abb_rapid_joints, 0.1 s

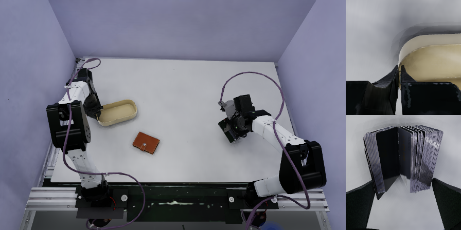R joints 12 84 50 -34 5 -21, 285 -270 51, 37 0 -93, 50 -84 20, 86. L joints 12 112 81 -50 -3 -12, 358 383 42, 16 9 -98, 41 -91 -2, 2. Camera -165 54 957, 51 -3 -86, 1 -100 4
T_ROB_R: MoveAbsJ [11.6,84.0,49.6,-34.2,4.6,-21.3], vmax, fine, tool0;
T_ROB_R: g_MoveTo 85.7;
T_ROB_L: MoveAbsJ [11.9,111.9,81.3,-49.8,-3.4,-12.3], vmax, fine, tool0;
T_ROB_L: g_MoveTo 2.3;

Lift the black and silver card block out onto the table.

T_ROB_R: MoveAbsJ [6.5,83.0,56.6,-40.5,-7.0,-22.0], vmax, fine, tool0;
T_ROB_R: g_MoveTo 86.2;
T_ROB_L: MoveAbsJ [11.2,112.7,82.0,-44.2,0.6,-9.7], vmax, fine, tool0;
T_ROB_L: g_MoveTo 0.0;
